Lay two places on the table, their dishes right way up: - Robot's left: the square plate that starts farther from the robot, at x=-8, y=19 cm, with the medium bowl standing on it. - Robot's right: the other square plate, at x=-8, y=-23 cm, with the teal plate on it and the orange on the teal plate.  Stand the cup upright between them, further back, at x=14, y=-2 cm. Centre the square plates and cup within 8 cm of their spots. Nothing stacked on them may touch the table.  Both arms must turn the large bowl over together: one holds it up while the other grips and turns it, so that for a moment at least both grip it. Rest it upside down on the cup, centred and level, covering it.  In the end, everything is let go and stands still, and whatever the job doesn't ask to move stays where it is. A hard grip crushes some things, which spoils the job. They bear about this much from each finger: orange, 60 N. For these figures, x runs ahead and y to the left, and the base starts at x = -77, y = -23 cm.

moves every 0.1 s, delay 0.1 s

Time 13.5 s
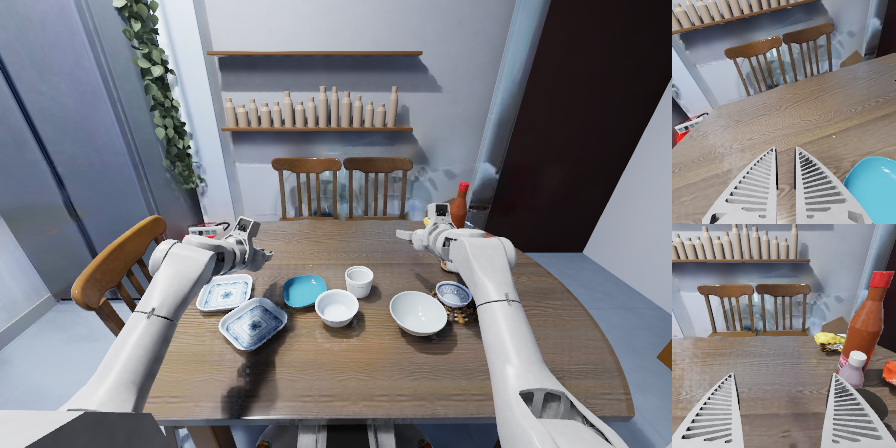C528 R565608447501542591600501499119e552590289 L443619429514555582593522470023e413584281 E500527

L477509473495513516500
L478508474495513516500
L479507475495513516500
L480507475496513516500
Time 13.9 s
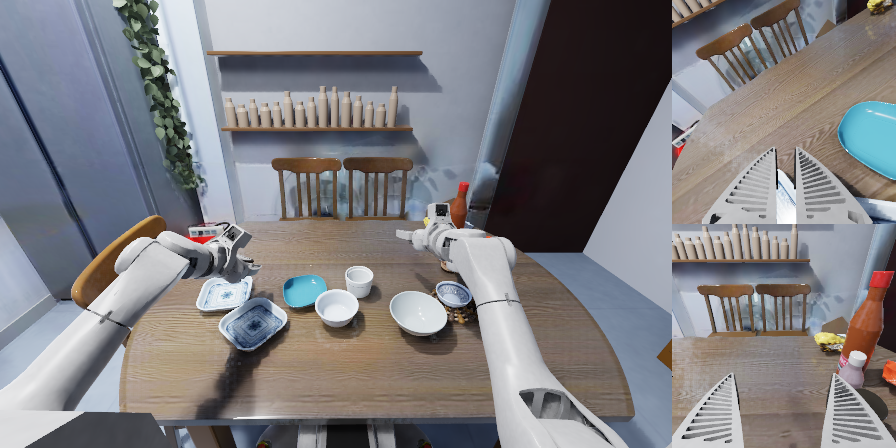C528 R565608447501542591600501499119e552590289 L436623418516565574579537451023e398573277 E500527

L480507475496514516500
L481508474495514516500
L480507474495514516500
L481507474496514515500
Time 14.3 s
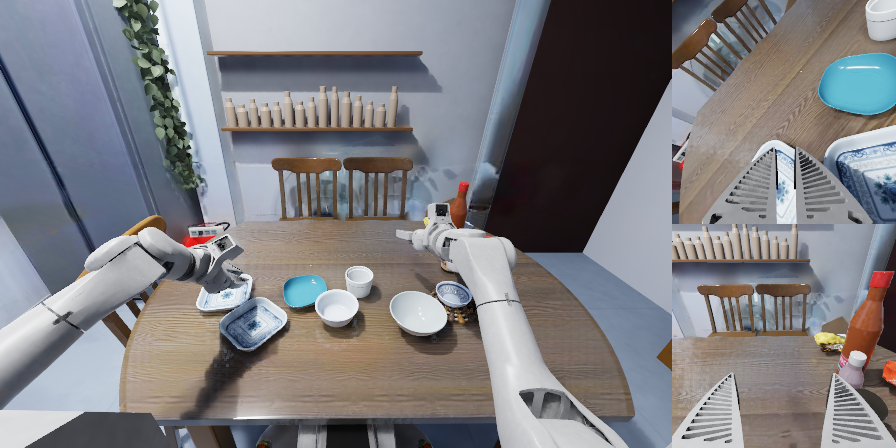C528 R565608447501542591600501499119e552590289 L429626408516573567558548434023e388561273 E500527

L481508474496514515500
L488505484497508509500
L489504487497507508500
L490506484497509510500
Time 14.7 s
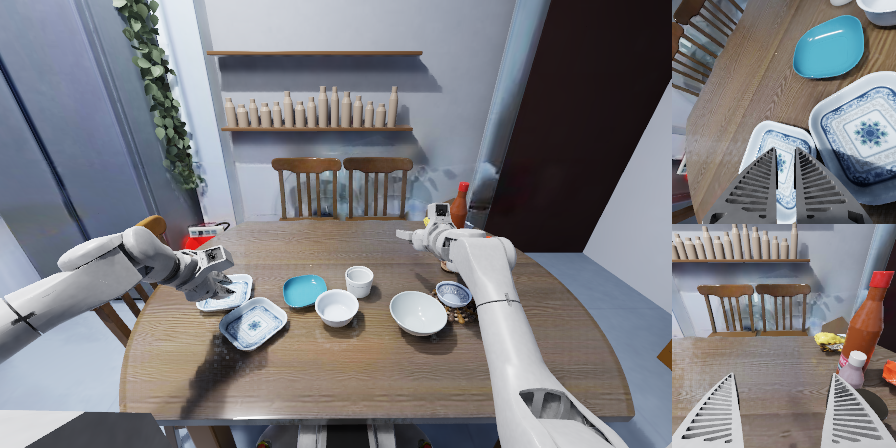C528 R565608447501542591600501499119e552590289 L424628400514578561541552425023e383551271 E500527

L489505485497509510500
L494504490498505506500
L495503493499504505500
L495505492498505505500
